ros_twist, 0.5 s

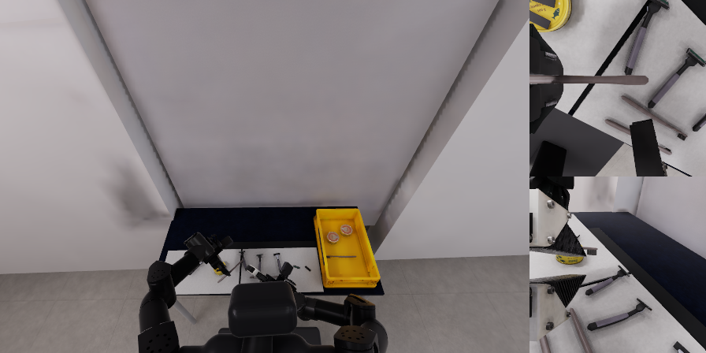R 472 92 110, 58 61 -54, -18 -55 -81, 27. L 461 211 85, -12 -39 -91, -78 -53 34, 9. Camera -55 -47 1398, 69 4 -73, 2 -100 -4

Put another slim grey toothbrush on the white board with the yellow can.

right_twist: {linear: {x: 0.000, y: 0.000, z: 0.000}, angular: {x: 0.00, y: 0.00, z: 0.00}}
right_gripper: {position: 0.028}
left_twist: {linear: {x: -0.003, y: 0.129, z: -0.019}, angular: {x: 0.19, y: -0.20, z: -0.21}}
left_gripper: {position: 0.000}
